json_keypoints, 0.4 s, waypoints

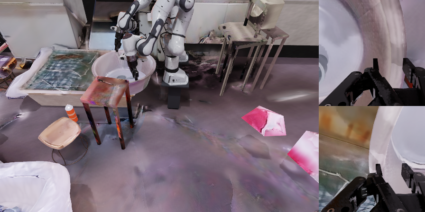R 539 -50 447, 27 26 -93, -51 85 9, 37. L 278 367 448, -8 -1 -100, -56 83 4, 43. Camera -31 1610 1371, 7 -71 -70, -99 -10 1
{"right": {"points": [506.5, -81.6, 558.5, 553.3, -74.4, 444.6, 524.3, -25.9, 449.9]}, "left": {"points": [287.3, 367.4, 567.6, 260.2, 392.7, 449.2, 295.2, 340.6, 446.7]}}

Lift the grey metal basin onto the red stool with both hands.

{"right": {"points": [506.3, -80.4, 526.9, 565.5, -94.6, 410.3, 510.6, -2.7, 420.9]}, "left": {"points": [286.1, 367.3, 533.5, 246.3, 411.2, 416.0, 306.3, 321.7, 411.7]}}
